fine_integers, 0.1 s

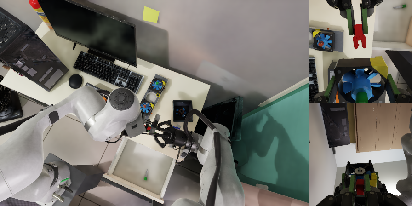R 418 -39 230, -21 97 10, -98 -21 1, 12. L 402 38 278, 0 1 -100, -99 -17 0, 73. Camera 294 -122 1147, 26 13 -96, 47 -88 1
41755,-3929,22967,-12765,10400,14191,1212,40180,3770,27824,-23986,20181,111,7256

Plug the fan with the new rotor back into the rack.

41470,-3658,22677,-12682,10613,13790,37,40242,3677,27909,-23996,20228,130,3249
